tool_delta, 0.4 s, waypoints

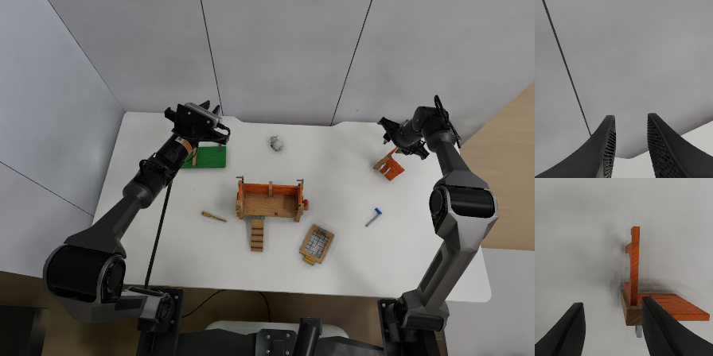R 391 845 499, -1 97 25, 75 17 -64, 38. L -136 657 492, 40 23 89, 90 9 -42, 22. Camera 968, 1 91 42, 100 -1 0

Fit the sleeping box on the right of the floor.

R508513519498502509501 L500500500500500500501
